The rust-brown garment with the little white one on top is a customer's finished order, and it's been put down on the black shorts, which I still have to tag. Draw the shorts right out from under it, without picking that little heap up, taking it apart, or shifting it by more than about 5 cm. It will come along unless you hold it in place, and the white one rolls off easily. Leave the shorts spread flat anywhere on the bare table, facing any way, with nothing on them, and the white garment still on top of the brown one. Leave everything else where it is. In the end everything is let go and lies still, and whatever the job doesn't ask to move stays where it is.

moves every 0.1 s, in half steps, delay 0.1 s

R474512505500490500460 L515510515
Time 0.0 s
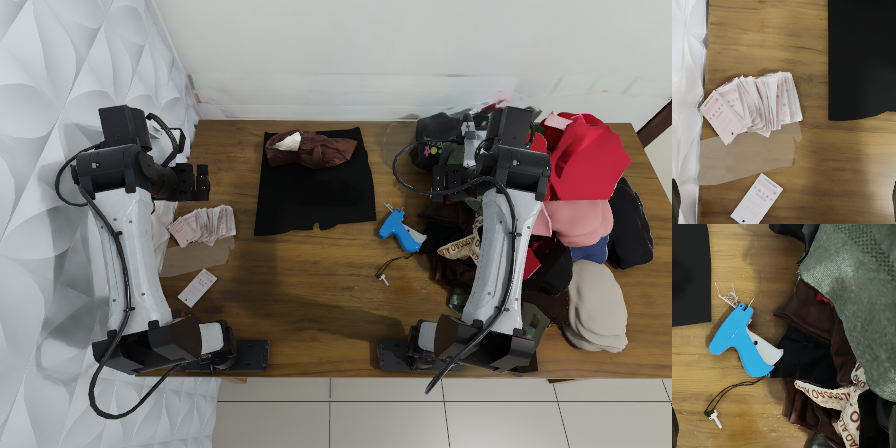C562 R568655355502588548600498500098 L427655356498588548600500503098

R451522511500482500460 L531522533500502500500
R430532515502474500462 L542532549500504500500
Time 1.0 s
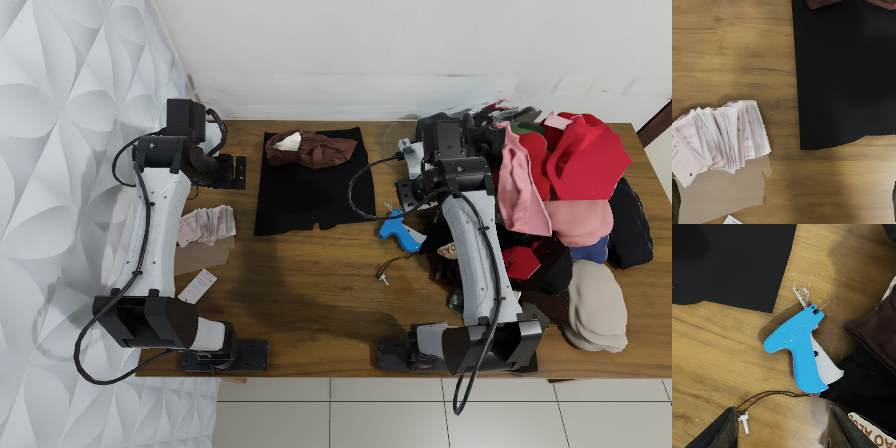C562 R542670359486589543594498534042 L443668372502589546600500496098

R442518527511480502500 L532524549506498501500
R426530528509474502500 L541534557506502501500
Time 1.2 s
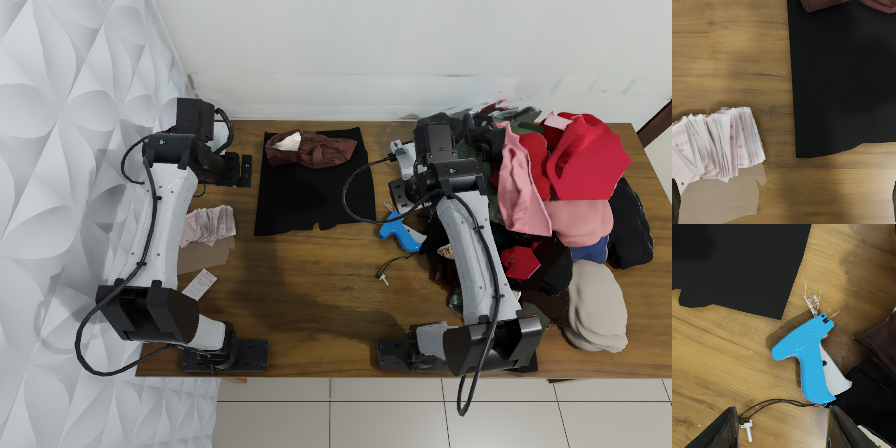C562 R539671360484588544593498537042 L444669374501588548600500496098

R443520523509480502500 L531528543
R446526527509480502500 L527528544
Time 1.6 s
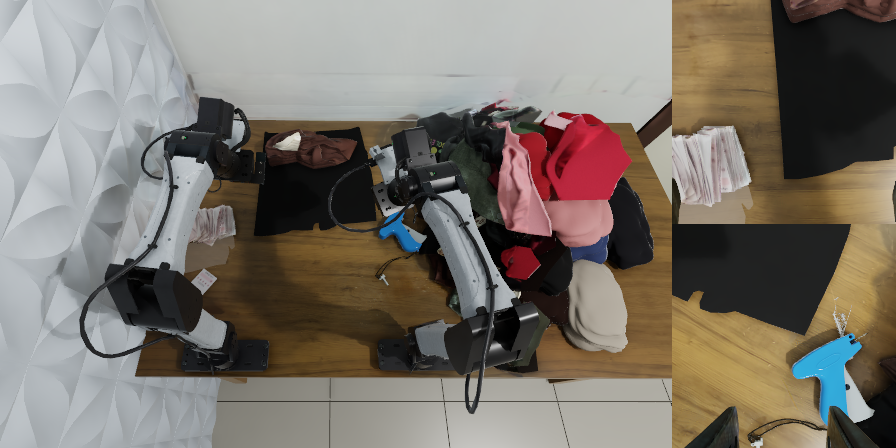C562 R530676362479588543588497547042 L450675381502588548600501494098

R439528524507476503500 L531530545
R439530524507476503500 L529530543504500501500
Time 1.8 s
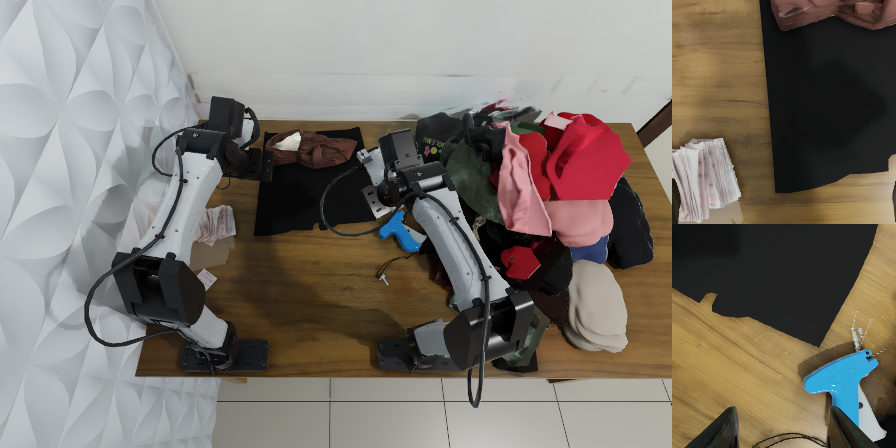C562 R524680363476588541584497554042 L454679384503588547600500493098

R435530525509472504500 L531526547506500501500
R419542526507466505500 L541534555506502501500
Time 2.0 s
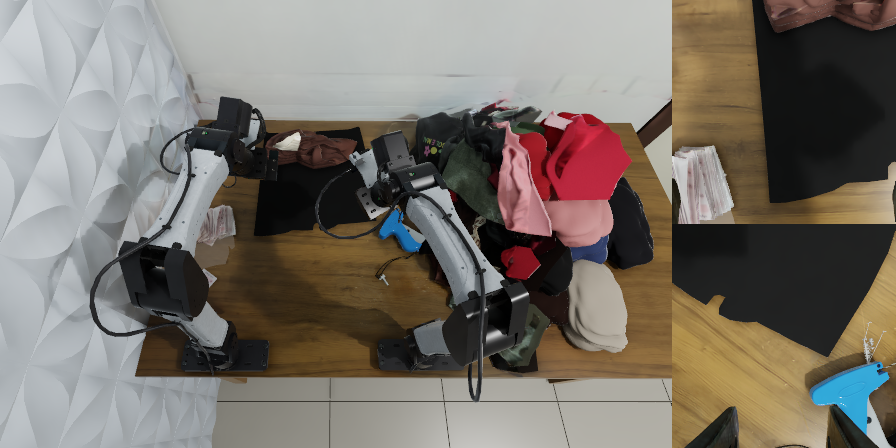C562 R521682364474587541581496558042 L455681387503588548600501493098

R439532522505474505500 L533530543
R439532522505474505500 L529528545
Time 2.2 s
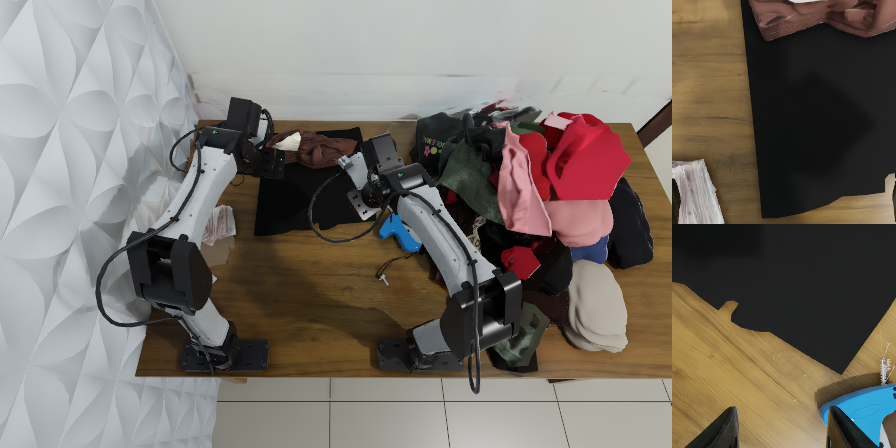C562 R515687365472588538576497564042 L459686390503589546600501491098

R433532523507472505500 L532524549508500499500
R421546521507466505500 L539532558508502499500
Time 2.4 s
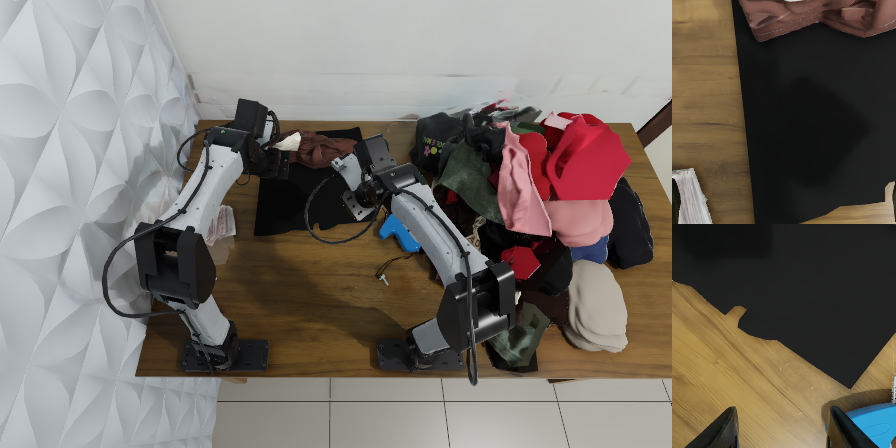C562 R512688367469587538573496568042 L461688392503588547600501491098

R438538514505474505500 L531522547508502499500
R442538515505474505500 L532520549508502500500
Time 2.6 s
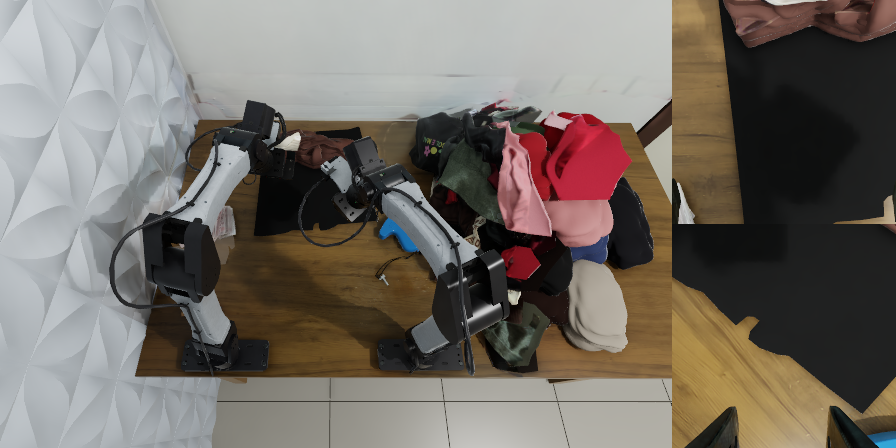C562 R507694367467588535568497574042 L464694395504589545599501489098

R443534519507474507500 L530512549510502500500
R438538518507472505500 L532518551510502498500
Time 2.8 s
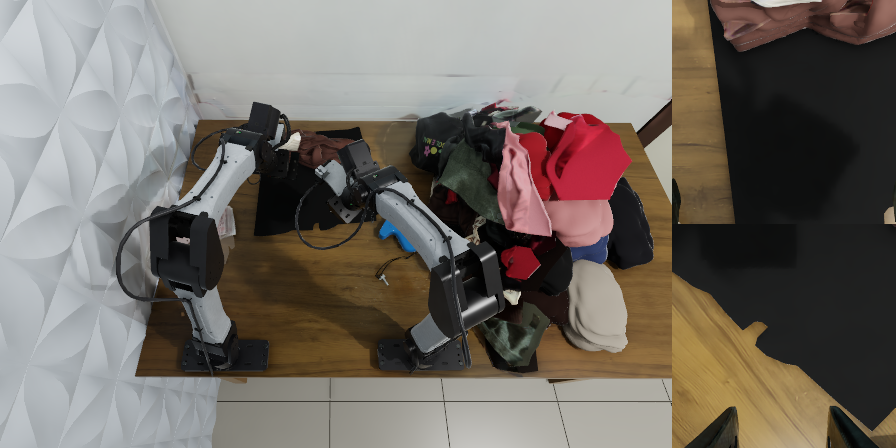C562 R504696369465587534564496576042 L465695398504589546599501489098

R443540513505472505500 L529522545508502499500
R457526510505478505500 L521510537508500499500
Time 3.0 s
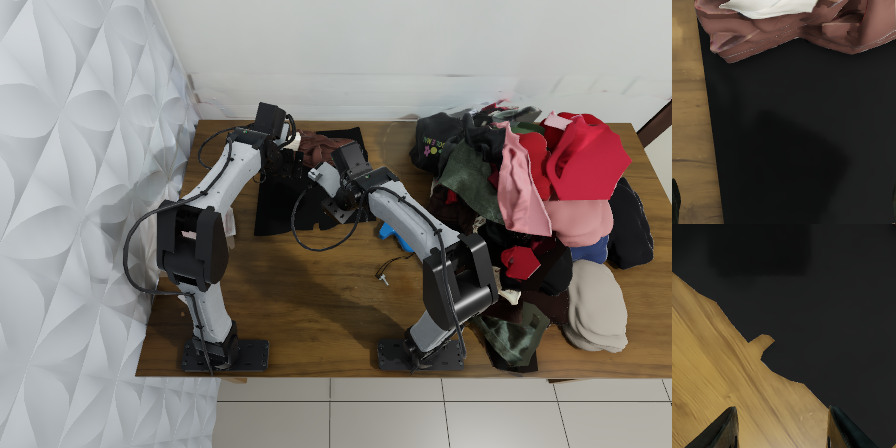C562 R500700370463587532559496580042 L468699400505589546599501487098

R463520509503482506500 L520502533508500499500
R467518506503484506500 L518498531508500499500
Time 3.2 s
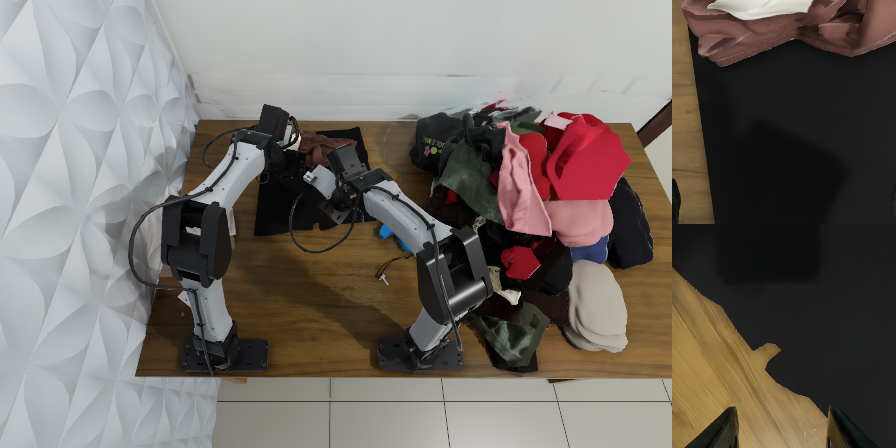C562 R498701370462587531557495582042 L469701401505589546599501487098

R468518504503484506500 L516498530508500499500
R470516504503486506500 L513502526506500499500
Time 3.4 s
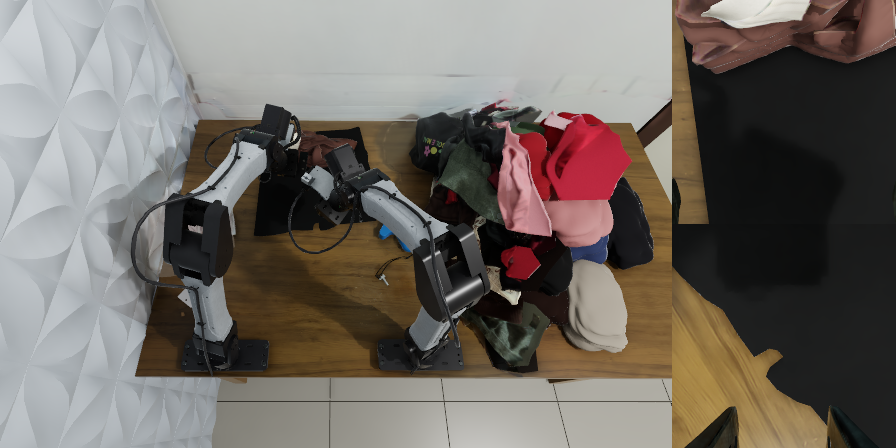C562 R497703371461587530554495584042 L470701403505588547599501487098

R472514503501486506500 L513502524506500499500
R474518503501488504500 L515502524506500499500
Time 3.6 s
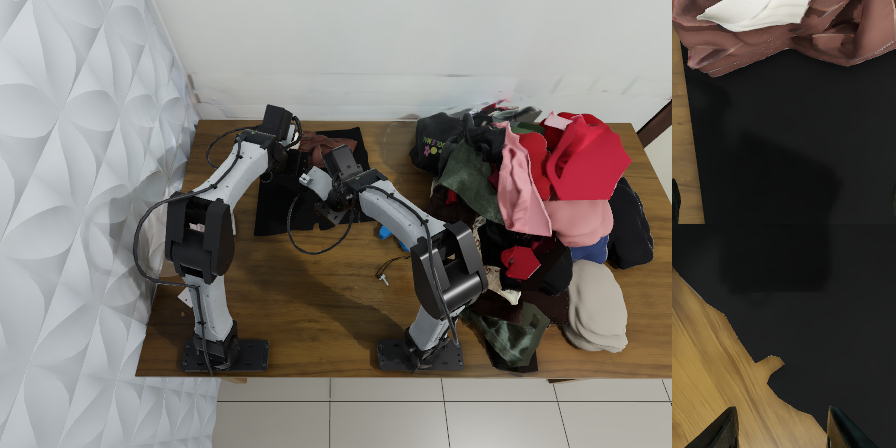C562 R495703371460586530553495585042 L470702403505588547599501487098

R474518501501488504500 L517500523506500499500
R474514501501488504500 L514500522506500499500
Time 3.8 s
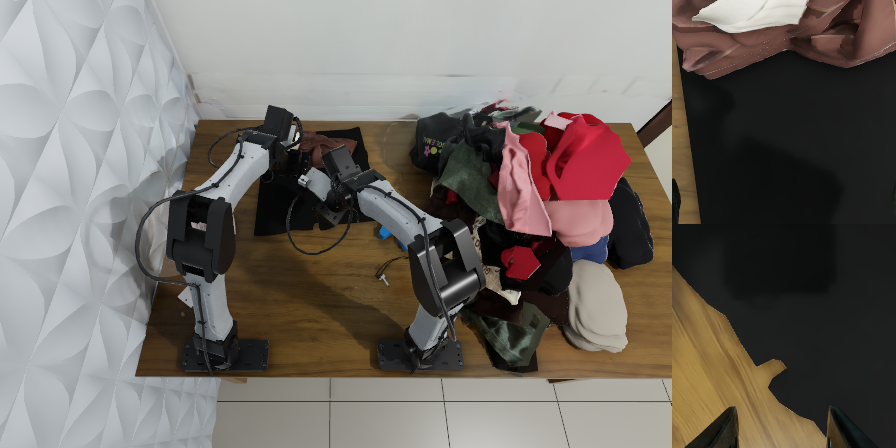C562 R495705371459587529551495586042 L471703404505588547599501486098

R478510500501490504500 L510494520506498499500
R482506499501492504500 L507492517506498499500
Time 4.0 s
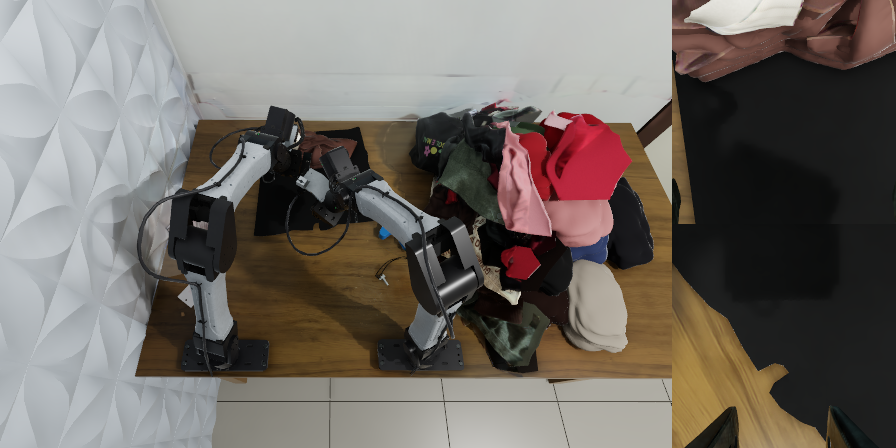C562 R494706371459587529550495587042 L471704405506588547599501486098

R486502501501494504500 L507490515
R486500501501494504500 L507490515
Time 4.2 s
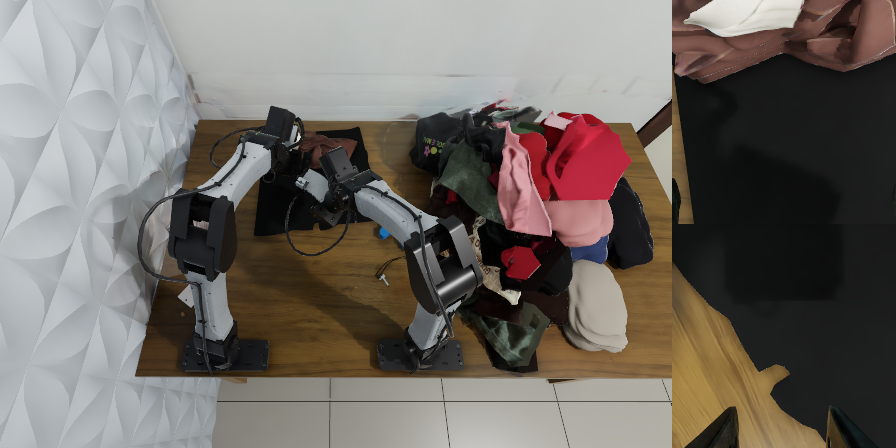C562 R494706371459587529549495587042 L471704405506588548599501486098

R486502501501494504500 L507490515
R486502501501494504500 L507490513
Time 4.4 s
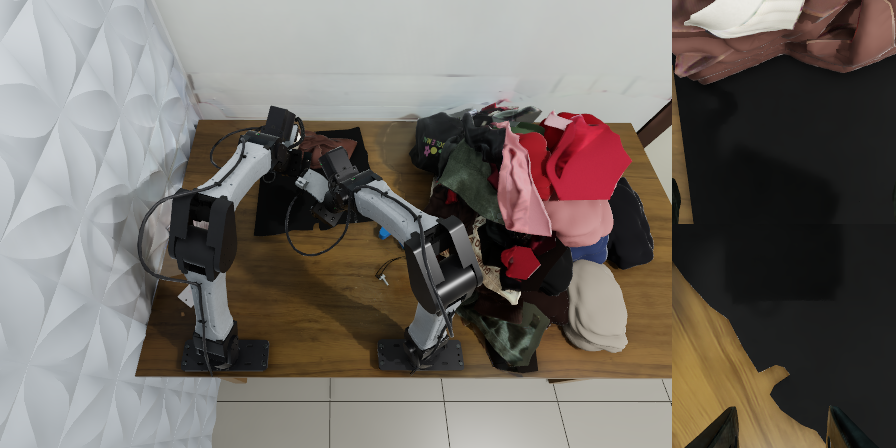C562 R493706371459586529549495587042 L471704405506588548599501487098

R488500500501496504500 L504492511
R492500500 L503496506
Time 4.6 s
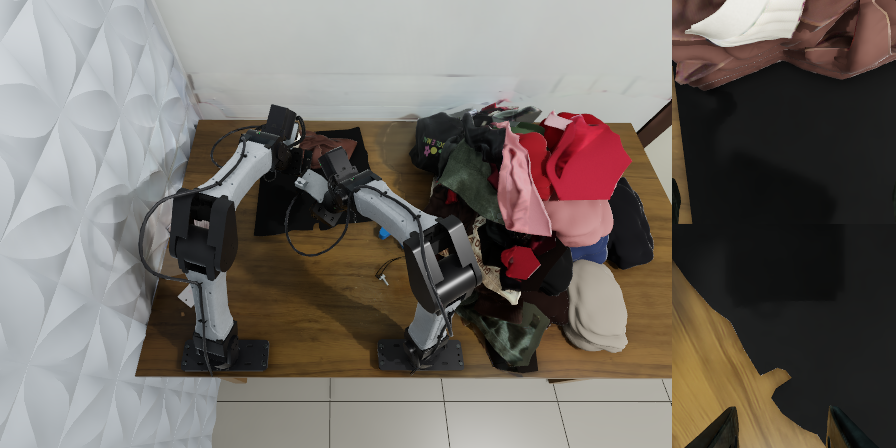C562 R493706371458586528548495588042 L472703406506587549599501487098

R496498501
hold
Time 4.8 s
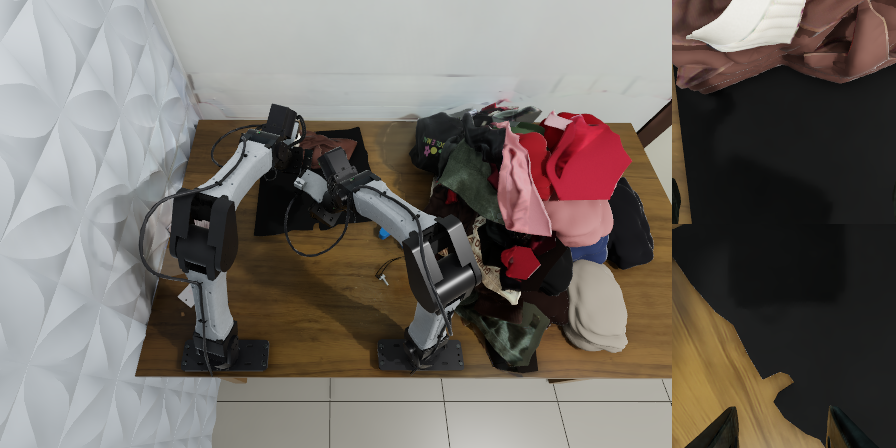C562 R492706371457586528548495588042 L472703407506587549599501487098

hold
hold
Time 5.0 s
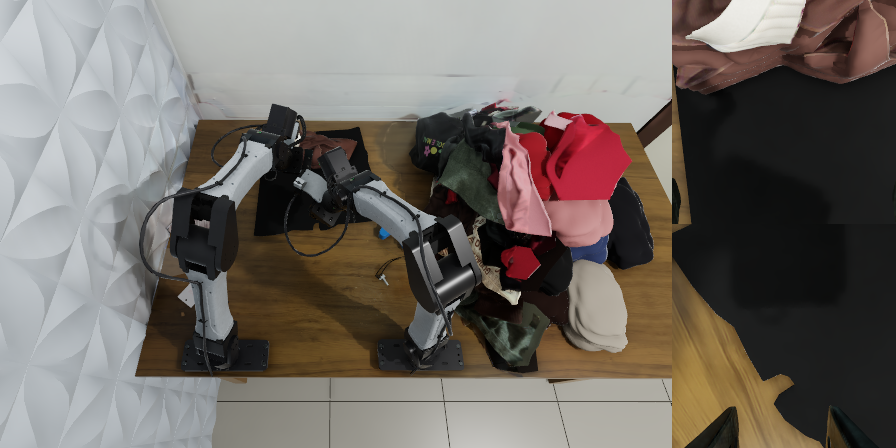C562 R492706371456586528547495588042 L472703407505587549599501487098

hold
R489512498500492500500 L501512508
R477522498502484500500 L505526515
R461540497502472500500 L507546525500502502500
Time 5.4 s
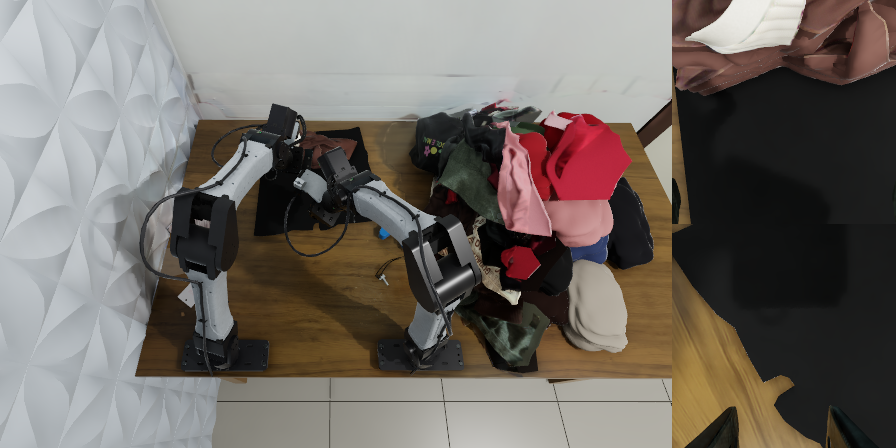C562 R491707371456586527545495589042 L472704408506587549599501487098

R450550495504464501500 L510558533
R449556498509458502500 L513562538502504502500
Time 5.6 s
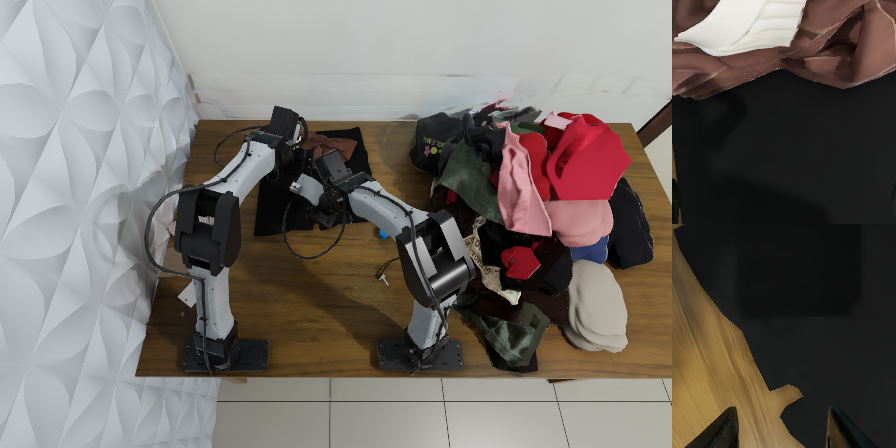C562 R488713370455586522538496593042 L473709409505587548599501487098

R451552501511458504500 L514556540
R466532502511468504500 L510532531504504501500
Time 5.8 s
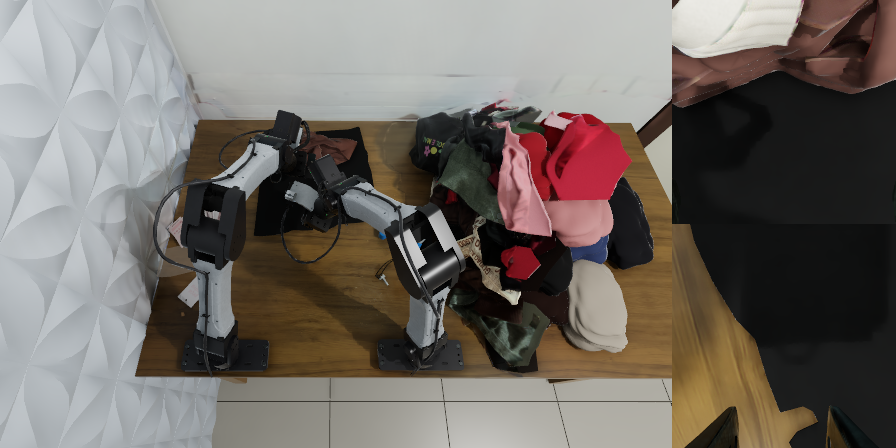C562 R484718370452586519528494596042 L474716412505588548599502487098

R476530503509472502500 L510522529504506501500
R482526503507474503500 L508516529504506501500
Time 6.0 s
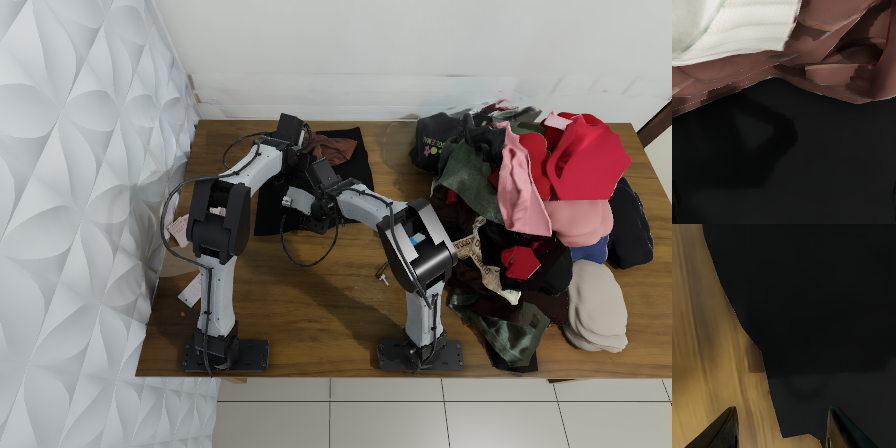C562 R482721370451585517521493598042 L474718414505588548599502487098

R486532501507476503500 L507520527504506501500
R490530500505478503500 L506526521
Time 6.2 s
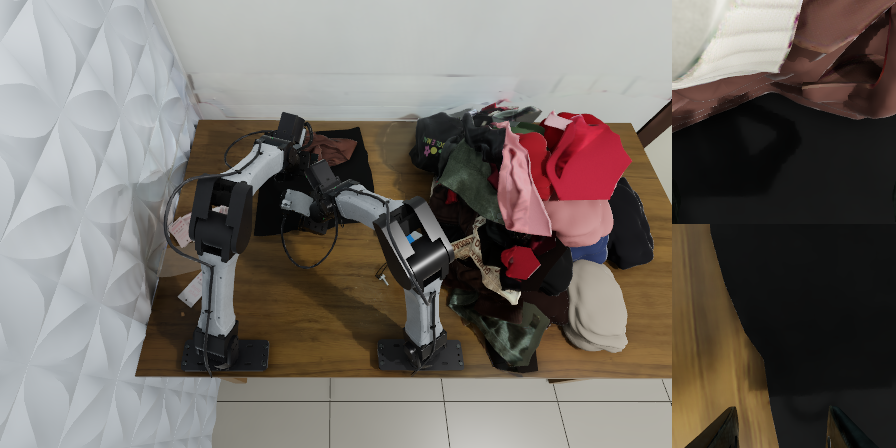C562 R481724370450585514515492599042 L475719417505587550599502486098

R494522503505482503500 L503526514
R498518500502484502500 L503518514
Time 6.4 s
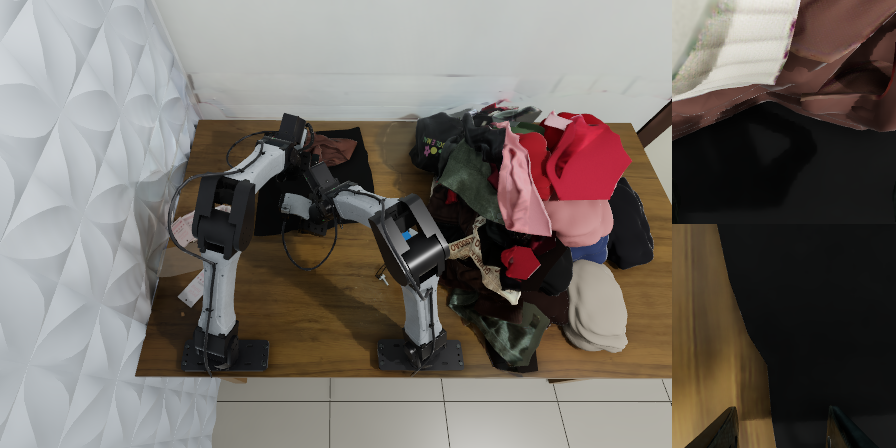C562 R480726370448585513510490599042 L476722418505587549599502486098

R500520498502486502500 L503512514
R500514498500490502500 L502508510
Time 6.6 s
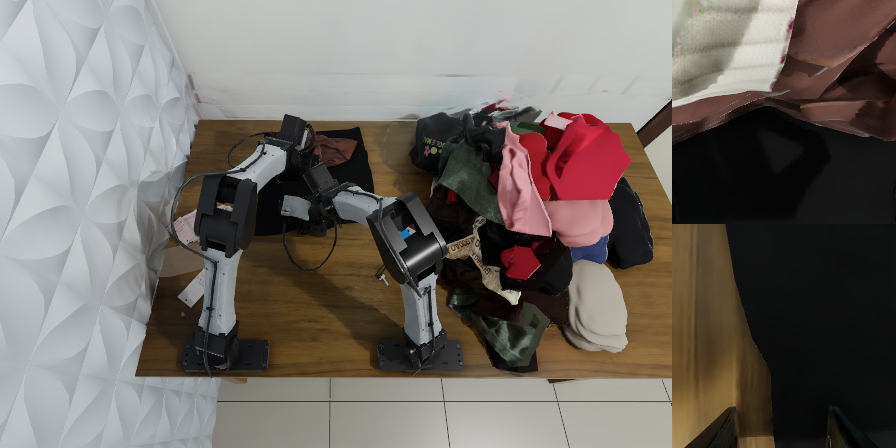C562 R479727370448584512506490599042 L476723419505587549599502486098

R500512500500492502500 L502508510
R504516499500492500500 L501512508
